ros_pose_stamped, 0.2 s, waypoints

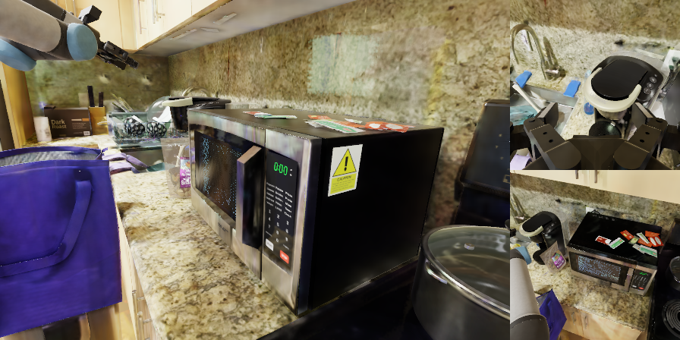R 724 475 403, 88 0 -47, 0 -100 0, 85. Camera 323 -449 349, 70 66 -28, 69 -72 3
pose: {position: {x: 0.7235, y: 0.4750, z: 0.4026}, orientation: {x: 0.857, y: 0.003, z: 0.515, w: 0.000}}
gripper: {position: 0.0845}

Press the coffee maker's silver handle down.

pose: {position: {x: 0.7235, y: 0.4749, z: 0.4049}, orientation: {x: 0.856, y: 0.002, z: 0.516, w: 0.000}}
gripper: {position: 0.0850}
